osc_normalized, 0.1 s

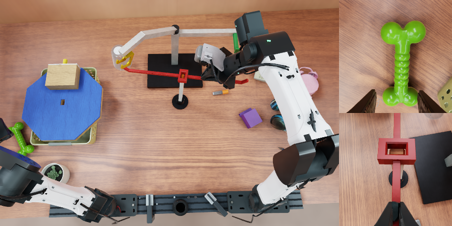R 362 -75 239, 10 62 -78, 98 -20 -4, 7. L 230 596 93, 14 8 -99, 52 -85 1, 39. Camera 33 31 895, 32 0 -95, -2 -100 -1

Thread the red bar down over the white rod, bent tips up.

[0.004, 0.002, -0.009, 0.007, -0.015, -0.001, 1.00, 0.000, 0.000, 0.000, 0.000, 0.000, 0.000, 0.15]
